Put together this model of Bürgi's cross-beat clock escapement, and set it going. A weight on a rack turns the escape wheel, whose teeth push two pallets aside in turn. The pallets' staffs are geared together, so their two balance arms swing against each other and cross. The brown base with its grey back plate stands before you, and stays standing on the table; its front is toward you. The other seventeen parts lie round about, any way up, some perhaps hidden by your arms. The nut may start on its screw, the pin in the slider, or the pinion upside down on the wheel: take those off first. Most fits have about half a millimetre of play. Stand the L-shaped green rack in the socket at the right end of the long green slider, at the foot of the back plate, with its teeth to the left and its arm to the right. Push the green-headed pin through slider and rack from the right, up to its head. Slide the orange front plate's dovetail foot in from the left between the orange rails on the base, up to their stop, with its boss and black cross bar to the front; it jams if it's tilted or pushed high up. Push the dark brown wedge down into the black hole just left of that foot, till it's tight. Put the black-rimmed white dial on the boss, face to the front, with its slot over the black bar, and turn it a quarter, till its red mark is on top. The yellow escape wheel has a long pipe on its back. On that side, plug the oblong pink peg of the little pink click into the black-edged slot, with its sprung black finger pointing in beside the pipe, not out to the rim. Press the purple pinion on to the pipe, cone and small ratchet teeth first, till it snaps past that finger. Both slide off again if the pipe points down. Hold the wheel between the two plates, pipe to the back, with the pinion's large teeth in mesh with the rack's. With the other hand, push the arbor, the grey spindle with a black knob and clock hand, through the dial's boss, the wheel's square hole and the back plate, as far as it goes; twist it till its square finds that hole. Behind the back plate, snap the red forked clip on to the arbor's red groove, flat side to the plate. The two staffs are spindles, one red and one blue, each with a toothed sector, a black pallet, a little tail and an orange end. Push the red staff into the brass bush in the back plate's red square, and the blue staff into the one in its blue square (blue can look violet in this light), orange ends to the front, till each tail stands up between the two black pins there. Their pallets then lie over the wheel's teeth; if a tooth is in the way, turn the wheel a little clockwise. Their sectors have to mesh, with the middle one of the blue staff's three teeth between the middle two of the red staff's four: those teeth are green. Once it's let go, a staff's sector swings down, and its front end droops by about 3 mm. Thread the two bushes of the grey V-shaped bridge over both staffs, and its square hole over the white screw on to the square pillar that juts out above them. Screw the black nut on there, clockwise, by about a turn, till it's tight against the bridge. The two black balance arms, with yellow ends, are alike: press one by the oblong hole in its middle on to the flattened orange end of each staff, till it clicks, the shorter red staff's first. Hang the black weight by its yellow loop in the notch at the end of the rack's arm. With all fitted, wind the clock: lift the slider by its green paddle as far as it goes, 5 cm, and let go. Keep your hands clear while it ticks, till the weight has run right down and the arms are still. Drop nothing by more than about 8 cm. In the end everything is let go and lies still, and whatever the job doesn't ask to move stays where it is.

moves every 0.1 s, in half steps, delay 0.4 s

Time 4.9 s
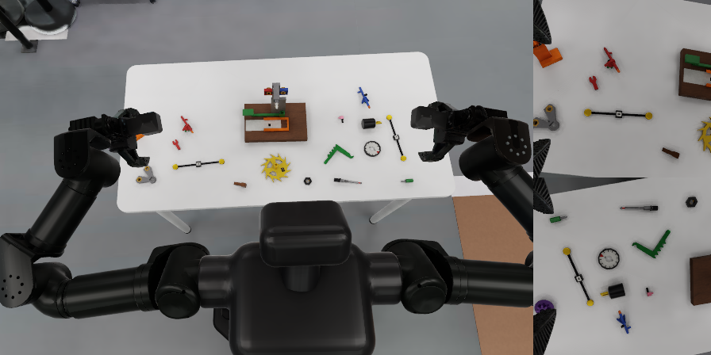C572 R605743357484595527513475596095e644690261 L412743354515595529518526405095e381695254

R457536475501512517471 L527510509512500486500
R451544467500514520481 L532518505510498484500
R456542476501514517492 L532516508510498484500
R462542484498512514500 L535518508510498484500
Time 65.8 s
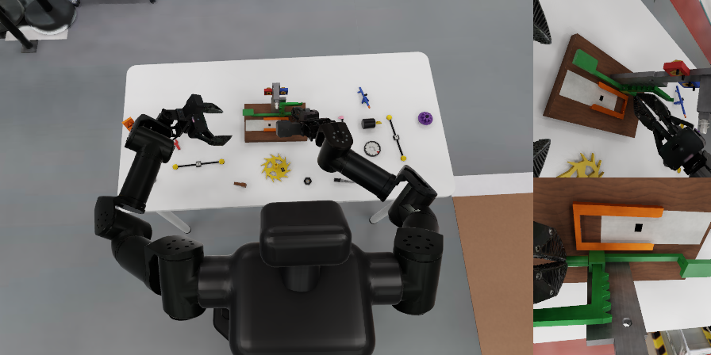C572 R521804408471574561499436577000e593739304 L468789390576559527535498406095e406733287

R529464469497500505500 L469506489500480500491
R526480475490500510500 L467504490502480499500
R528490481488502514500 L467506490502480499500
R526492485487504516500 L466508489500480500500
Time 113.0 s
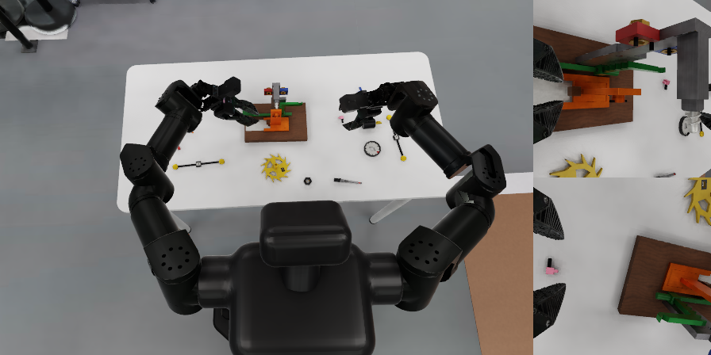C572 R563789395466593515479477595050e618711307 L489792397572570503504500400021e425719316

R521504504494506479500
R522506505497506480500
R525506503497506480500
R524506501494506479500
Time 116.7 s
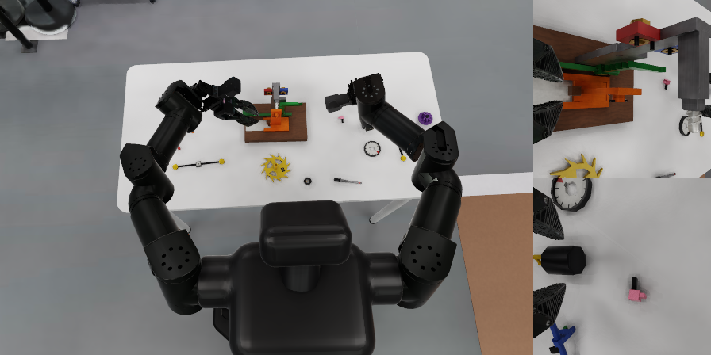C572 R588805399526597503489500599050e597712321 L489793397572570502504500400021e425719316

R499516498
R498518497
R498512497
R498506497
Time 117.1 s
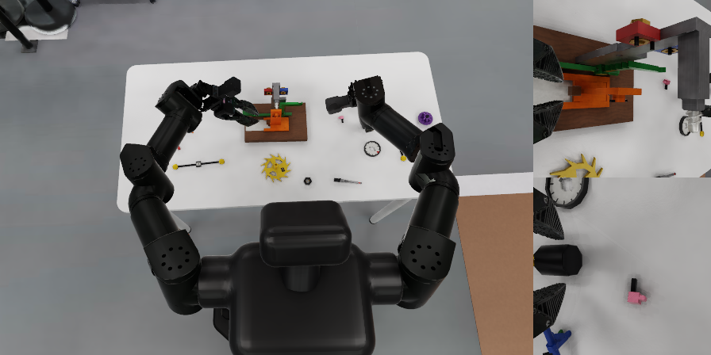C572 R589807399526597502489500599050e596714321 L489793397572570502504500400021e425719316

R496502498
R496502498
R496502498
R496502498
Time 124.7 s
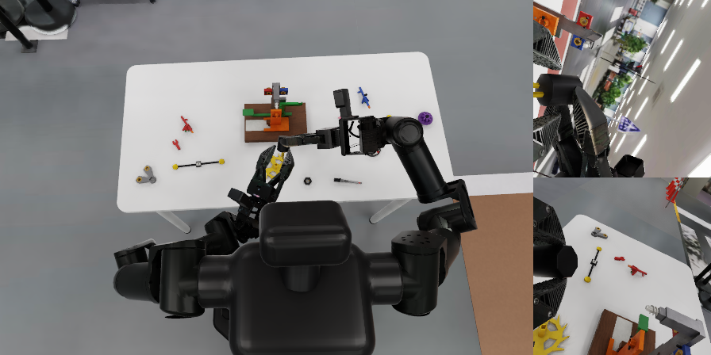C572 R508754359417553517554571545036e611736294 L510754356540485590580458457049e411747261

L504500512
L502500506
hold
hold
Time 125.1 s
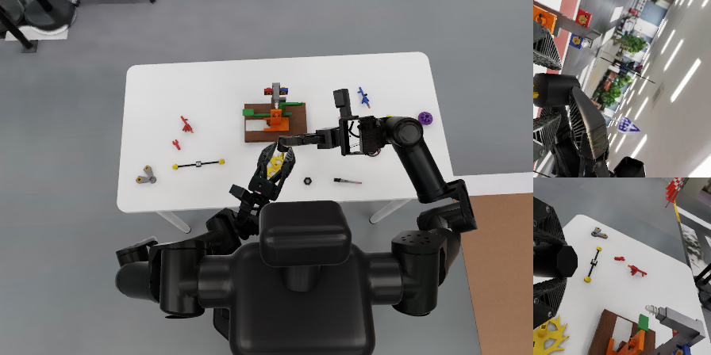C572 R508754359417553517554571545036e611736294 L510753358540485590580458457049e412747262

hold
L500502500500500500460
L500502500500500500460
L500502500500500500461
L502500499500500500464
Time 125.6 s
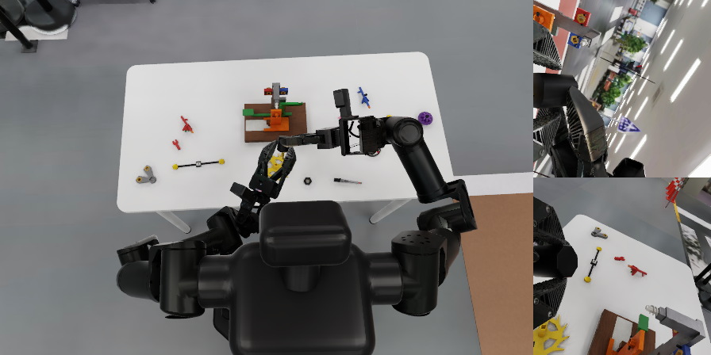C572 R508754359417553517554571545036e611736294 L511753359540485590580458457049e413748263

L502500499500500500464
L502500499500500500464
hold
hold
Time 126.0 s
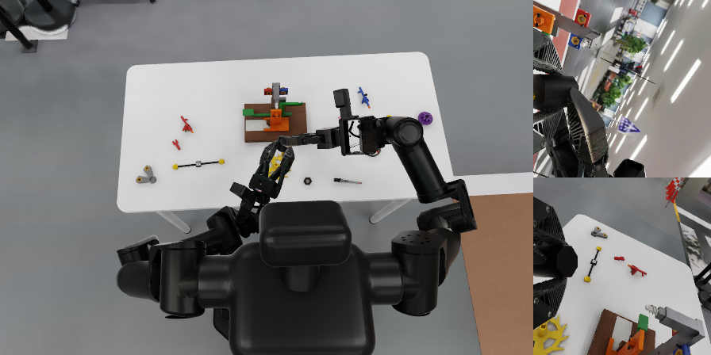C572 R508754359417553517554571545036e611736294 L510754359540485590580458458037e413748263

hold
hold
R499500498500500500514
R499500498500500500511
R499500498500500500508
hold
R503504500
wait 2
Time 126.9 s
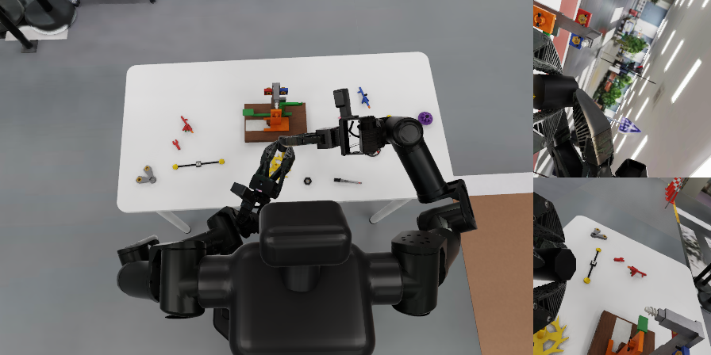C572 R508753359417552517554571545045e611736294 L511754359540486590581459458037e413748263

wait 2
R516492498
R531482494
R541476493
R543476494
R542480495
R539480495
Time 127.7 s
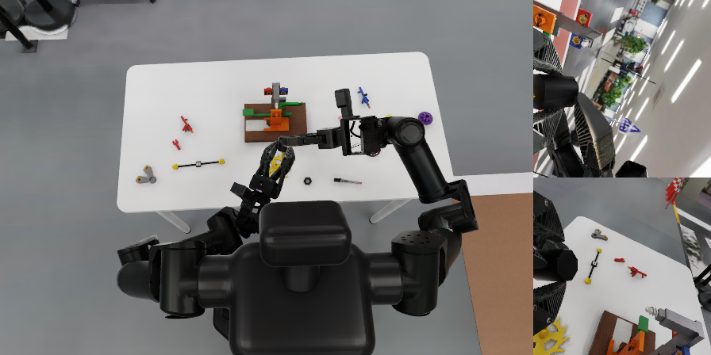C572 R511752358416552517554571545045e613735293 L511754359540486590580458458037e413748263

R522488495e523478494
R509498498e513486500
R503502500
hold
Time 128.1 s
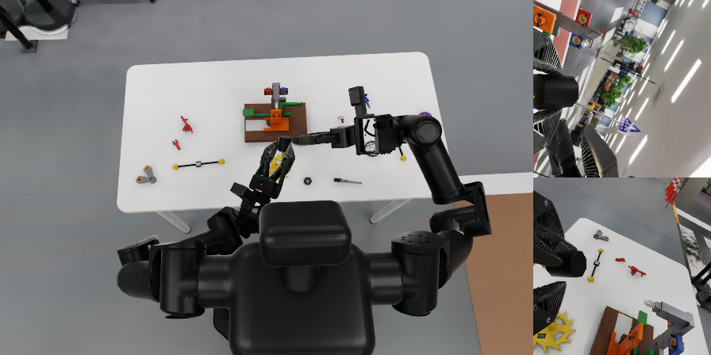C572 R519747357417552517554571545045e618731291 L511754359540486590580458458037e413748263

hold
hold
hold
R511514517503502498500 L512518506496502508490
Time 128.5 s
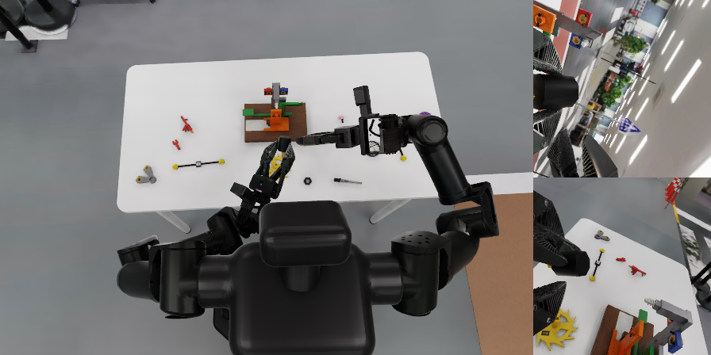C572 R520746356417553517554571545045e620729291 L511754359540486590580458458036e413748264

R520526535508504494500 L525538509490504516490
R534534550512504493500 L527538509488506517490
R544540559517504492500 L526530507491506515490
R550536557518502491500e512488499 L523530507493504513490
R550530547515498490500e523476497 L525532506491504515490
R550524534513498490500 L528532506490504516490
R536514523509498493500 L526530507491504515490
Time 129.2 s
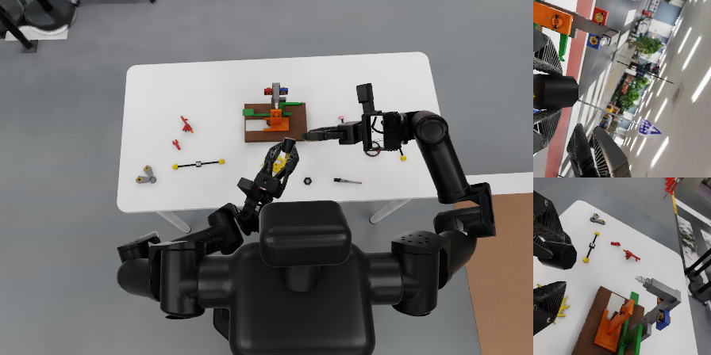C572 R527754367421556525560563550045e620729291 L515762361544498590584465458036e413747266

R531514516509498493500 L528530506491506515490
R532514515509496493500 L526534507491504515490
R521508507505498496500 L527530509491504515490
R506502501 L527534509490504516490
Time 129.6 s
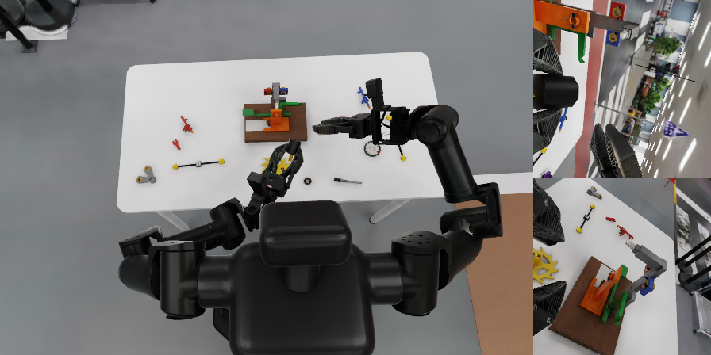C572 R536759374424558529562554556045e622727290 L520770362546509588586472458036e414747270

L525532509491504517490
L526532507491506515490
Re507490502 L525532509491504515490e524510514
Re507490502 L523534510491504515490e528510516
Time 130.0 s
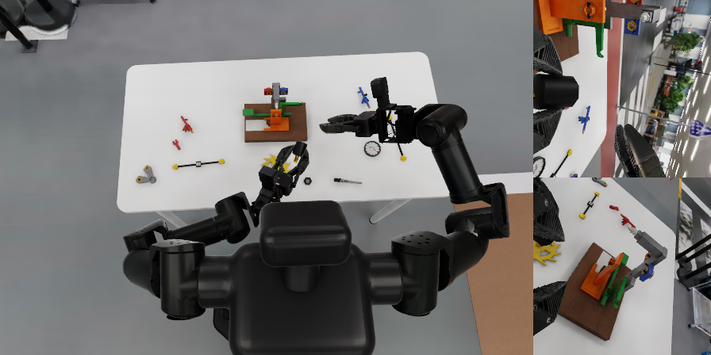C572 R540761376425559530563550559045e624725290 L525778364547522585588479457036e417748274

L521532511491502515490
L520534512492502516490
L524530511491504515490
L525534509491504515490
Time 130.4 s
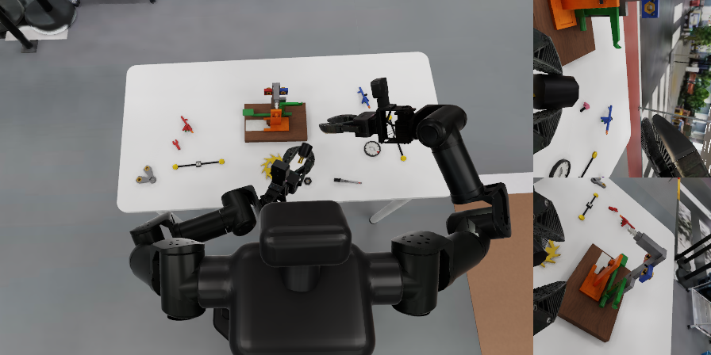C572 R540761376425559530563550559045e624724289 L531785365547533582588486455036e421749278

L524534511492504516490
L525538509490504516490
L517542509493504513490
L513548507495502509490
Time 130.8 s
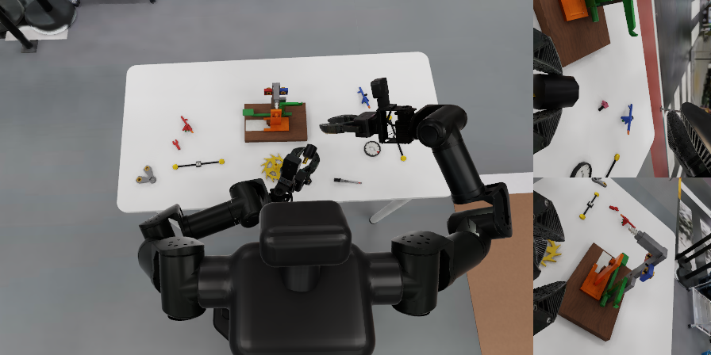C572 R540761376425559530563550559045e625724289 L535792367545544578588493453036e427750283

L504554502497500505490
L502550499
L500538497
L502526496
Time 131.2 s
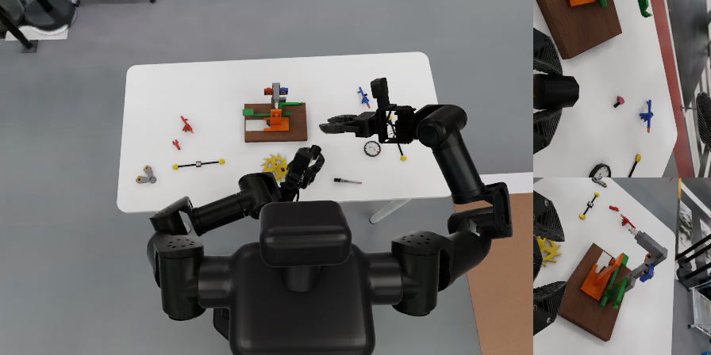C572 R540761376425559530563550559045e625724289 L539801369542552574587498451036e433750287

L503510498
L500506497
L502502496
L502502496
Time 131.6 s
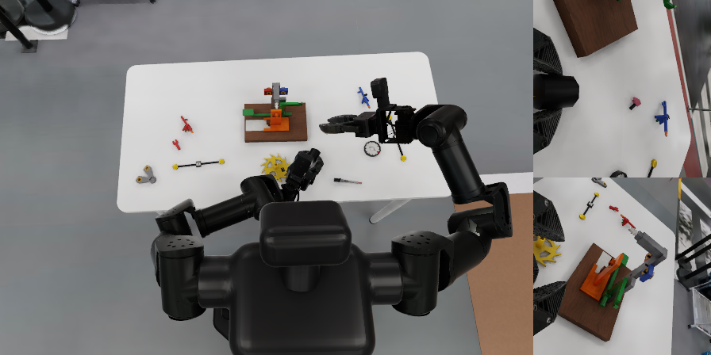C572 R540761376425559530563550559045e625724289 L539807369542553574587499451036e435751287

L502502496
hold
hold
hold
hold
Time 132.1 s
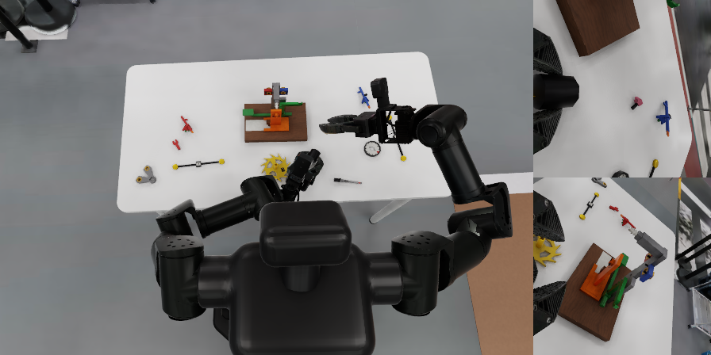C572 R540761376425559530563550559045e625724289 L539808369542553574587499451036e436752287

L500500500500500500514
L500500500500500500509
L500500500500500500507
L497504500
L497504500
L497504500
L497504500
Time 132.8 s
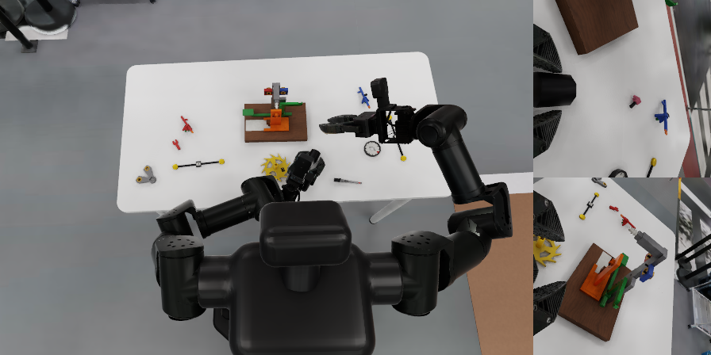C572 R540761376425559530563550559045e625724290 L540808369542552574587498451044e436752286

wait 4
R500504500503490495505 L489488483
R502508499507480487505 L480476465
R504510499509472483500 L479468458
R504508499512468483500 L478466459502502499500
R506510501512470480500 L474472477505502496500
R504512499512470480500 L473480491506504495500
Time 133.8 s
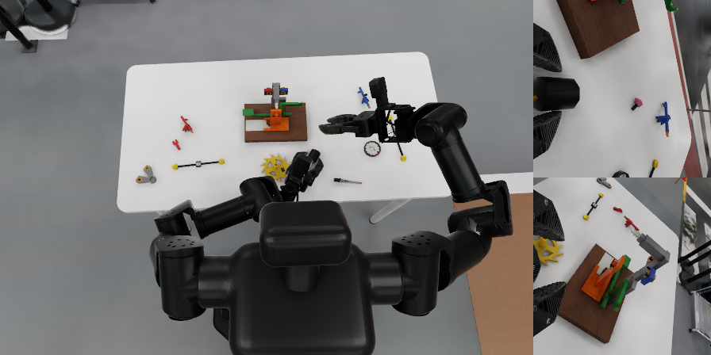C572 R540762376425561526560546565049e625722292 L536806366541553574588499452044e432751285

R500510497514468482500 L470484498506504495500
R502512496512468480500 L470484501506502495500
R502512496511468481500 L470482501508502494500
R500510497511468481500 L470482501508502494500
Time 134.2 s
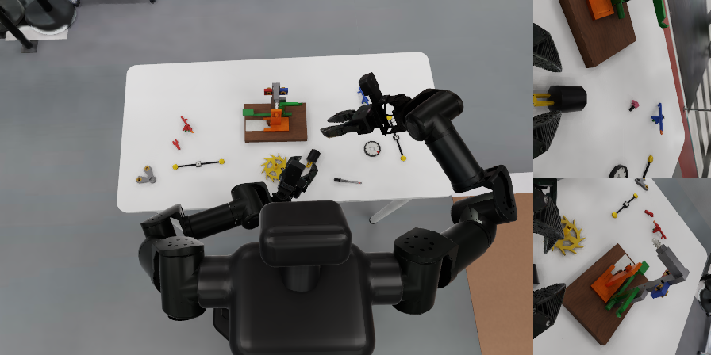C572 R541765375429569515548532581050e624716298 L530801361543550575587499451044e424749282

R502512499512470480500 L470484501508502497500
R500512497512468480500 L471482502508502497500
R498514494511468481500 L470480504506502495500
R496514495511468481500 L468482502508502494500
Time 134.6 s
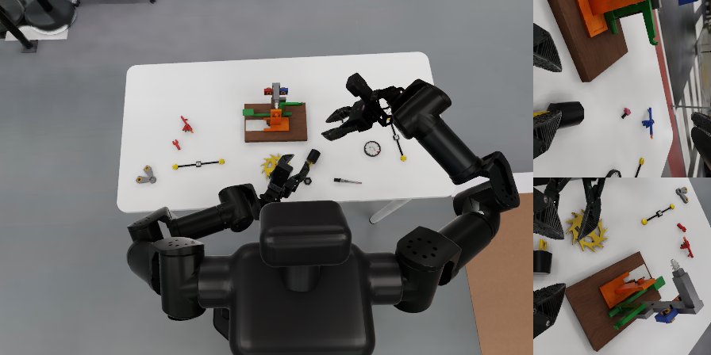C572 R542767374437578505531519593050e623711302 L523798362546544577586499449044e417746279

R499516496511468481500 L470480504509502495500e474488477
R499516496511468481500 L468484502506502495500
R499516496511470481500 L468480505506502495500
R498516497512470480500 L467482503508502497500
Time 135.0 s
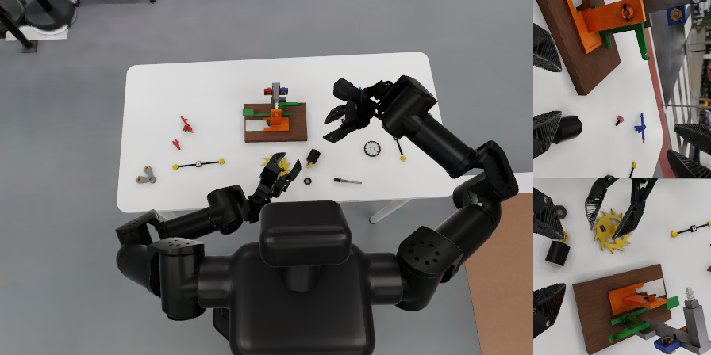C572 R542770373449586498510508599050e621707306 L517794363548538579586499448044e411743276

R496518495512468480500 L470482504509502495500
R494518492511466481500 L468484502506502495500
R495518491511468481500 L462484504506502495500
R495518494512470480500 L459480507509502495500
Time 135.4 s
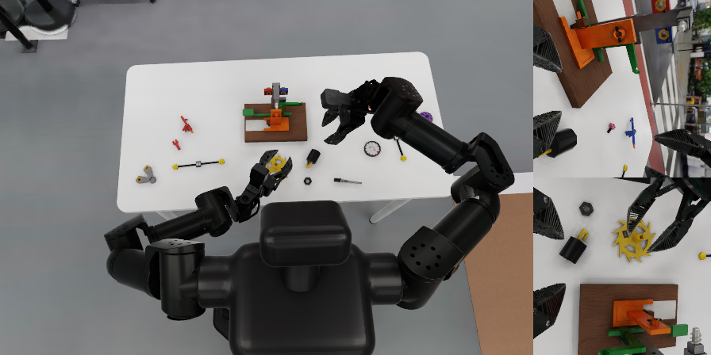C572 R543774372462593496488499599050e619705310 L510790364550533580585499447044e406739273

R494520492512468480500 L476490501506500498500
R493520491511468481500 L493500501
R493522491510468480500
R491524489511468479500
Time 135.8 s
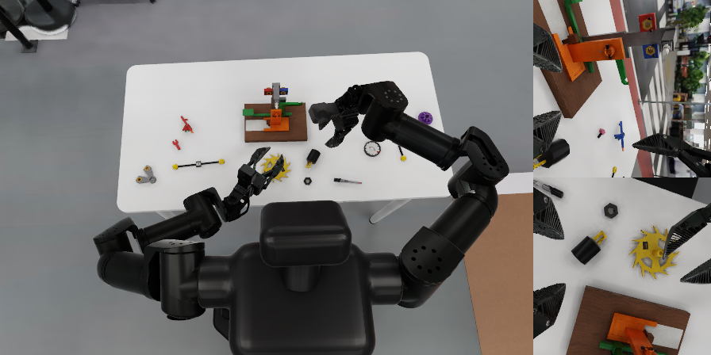C572 R543778371477597497465494593050e616703313 L503786365553526581584499445044e402736271

R490524487512468480500e483510511
R490526487512468480500e483512508
R488532484511468481500
R485532481511468481500
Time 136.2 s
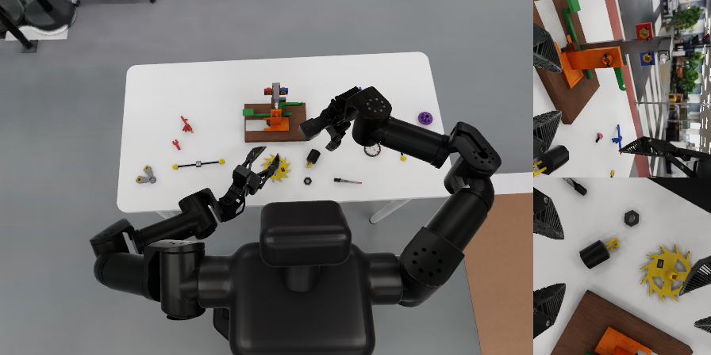C572 R542783370492600502443494582050e613703316 L501787365552526581584500446044e400735270

R485532484514468482500
R484536482514468482500
R482536481510472484500
R484530482509476488500
